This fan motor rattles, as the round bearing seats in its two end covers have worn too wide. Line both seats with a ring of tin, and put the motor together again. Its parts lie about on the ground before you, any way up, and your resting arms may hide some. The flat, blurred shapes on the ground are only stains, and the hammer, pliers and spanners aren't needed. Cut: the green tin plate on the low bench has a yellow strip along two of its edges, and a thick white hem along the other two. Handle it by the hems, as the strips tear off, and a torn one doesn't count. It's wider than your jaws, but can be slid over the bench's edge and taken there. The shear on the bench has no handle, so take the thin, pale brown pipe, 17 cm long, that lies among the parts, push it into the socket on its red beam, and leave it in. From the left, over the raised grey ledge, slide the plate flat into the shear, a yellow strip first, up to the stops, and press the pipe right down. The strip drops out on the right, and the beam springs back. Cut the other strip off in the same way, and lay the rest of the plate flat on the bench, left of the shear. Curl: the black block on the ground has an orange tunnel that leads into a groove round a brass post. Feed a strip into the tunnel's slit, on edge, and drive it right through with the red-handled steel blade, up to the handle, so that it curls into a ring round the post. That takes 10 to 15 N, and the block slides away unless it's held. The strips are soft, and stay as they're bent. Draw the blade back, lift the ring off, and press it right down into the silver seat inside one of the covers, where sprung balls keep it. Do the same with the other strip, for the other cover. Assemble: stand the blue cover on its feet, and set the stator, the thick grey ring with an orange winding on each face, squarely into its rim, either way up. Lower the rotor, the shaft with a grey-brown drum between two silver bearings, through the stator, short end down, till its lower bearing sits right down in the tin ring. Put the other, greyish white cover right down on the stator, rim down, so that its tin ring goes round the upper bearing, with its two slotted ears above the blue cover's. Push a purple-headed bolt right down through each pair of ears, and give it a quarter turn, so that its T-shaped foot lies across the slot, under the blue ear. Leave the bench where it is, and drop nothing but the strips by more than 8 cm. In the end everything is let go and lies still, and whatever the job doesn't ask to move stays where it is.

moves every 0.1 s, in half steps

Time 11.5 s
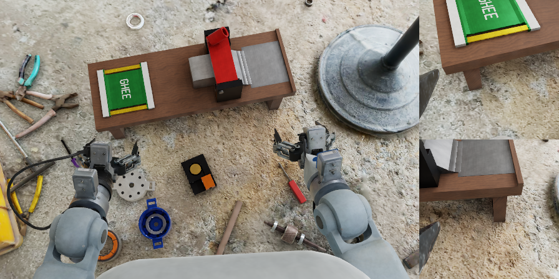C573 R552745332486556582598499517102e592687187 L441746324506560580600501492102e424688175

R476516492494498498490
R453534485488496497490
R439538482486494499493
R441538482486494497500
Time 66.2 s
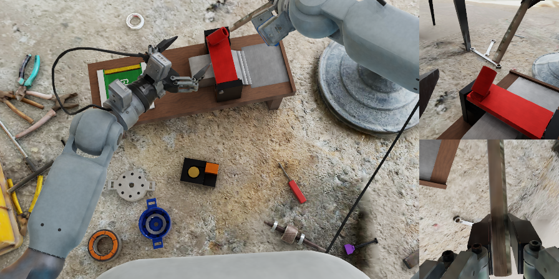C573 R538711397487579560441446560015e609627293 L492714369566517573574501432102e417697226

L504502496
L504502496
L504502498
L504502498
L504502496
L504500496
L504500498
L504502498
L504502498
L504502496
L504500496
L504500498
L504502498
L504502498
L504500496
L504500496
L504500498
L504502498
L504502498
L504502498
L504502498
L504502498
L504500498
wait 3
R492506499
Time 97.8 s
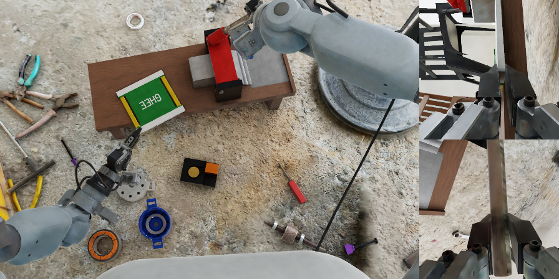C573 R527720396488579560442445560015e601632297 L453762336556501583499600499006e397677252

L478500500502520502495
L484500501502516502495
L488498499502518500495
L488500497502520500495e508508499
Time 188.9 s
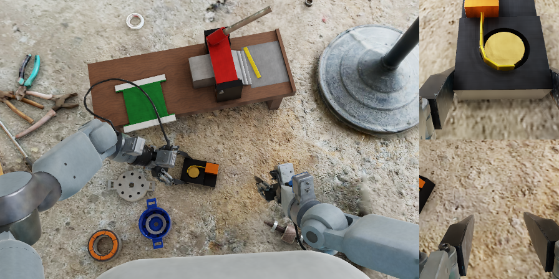C573 R539786307468576557594516531046e625668239 L486798314574565486480502402070e414680267

R574514473528484496500 L487512489
R545512481514492497500 L487512489
R539512481510492497500 L487512489
R537502491518488499500 L487512489
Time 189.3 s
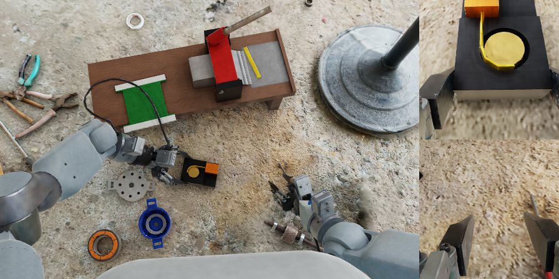C573 R548787305464567565591509541046e628664236 L486798314574565486480502402070e414680267

R551512482516490497500 L487512489
R531510486508494497500 L487512489
R523508490506496498500 L487512489
R520502495510496499500 L487512489
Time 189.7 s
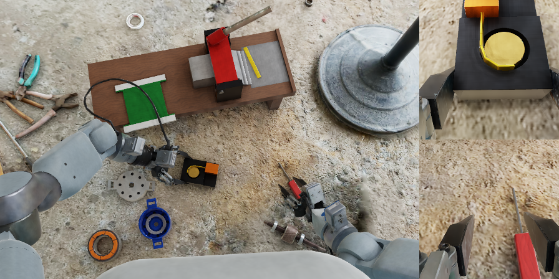C573 R554787304461561569589505546046e629663234 L486798314574565486480502402070e414680267

R525508492508496499500 L487512489
R521506491506496498500 L487512489
R517506493506496498500 L487512489
R517504493506496498500e499504482 L487512489
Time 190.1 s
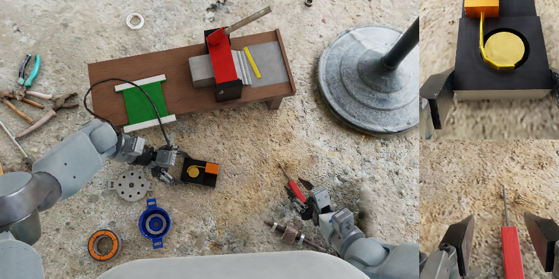C573 R558788303460558571587501549046e629663233 L486798314574565486480502402070e414680267

R517506493506496498500e499506480 L487512489
R514504495506498500500 L487512489
R508504497 L487512489
R502504498 L487512489
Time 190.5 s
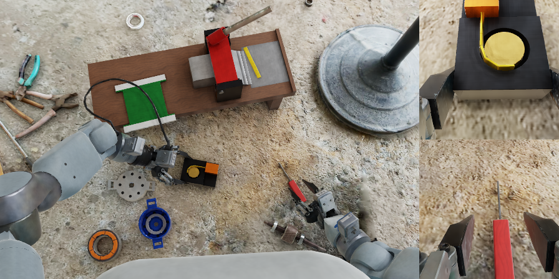C573 R561788302459556572587500550046e628664230 L486798314574565486480502402070e414680267

L487512489
L487512489
L487512489
L487512489
L487512489
L487512489
R502514500 L487512489
R502530500 L487512489
R506536500 L487512489
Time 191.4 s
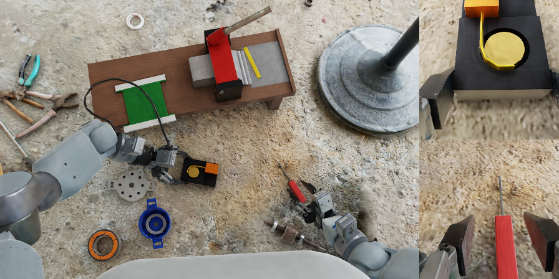C573 R560792302458555572587500550046e627667230 L486798314574565486480502402070e414680267

R508530501 L487512489
R508524501 L487512489
R504514500e491512483 L487512489
R502512500e491512479 L487512489
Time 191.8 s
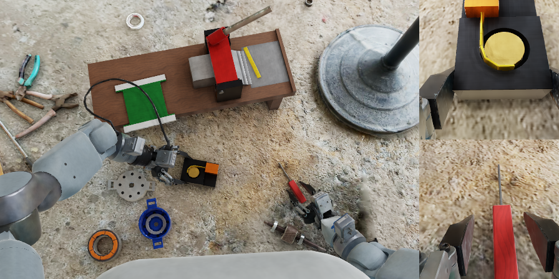C573 R561796302458555572586500550046e624670229 L486798314574565486480502402070e414680267

R506514500500504498500 L487512489
R504516500 L487512489
R502516500 L487512489
R504516500 L487512489
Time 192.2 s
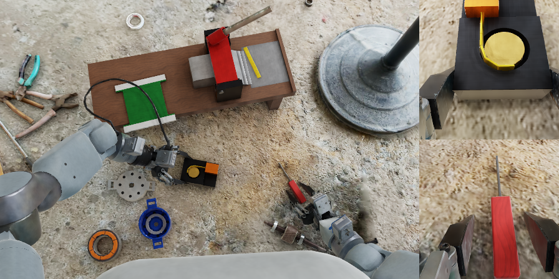C573 R561799302459556573587499549046e622673228 L486798314574565486480502402070e414680267

R504508502 L487512489
R502502502e497504488 L487512489
Re499502488 L487512489
R502502500498502500460 L487512489
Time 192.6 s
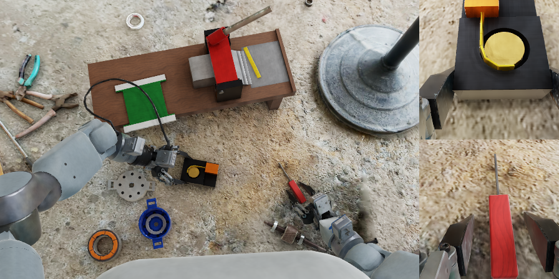C573 R561800302460556573587499549040e622674226 L486798314574565486480502402070e414680267

R502502500498500500460 L487512489
R500500500500500500466 L487512489
R502500500500500500483 L487512489
R502500502500500500483 L487512489
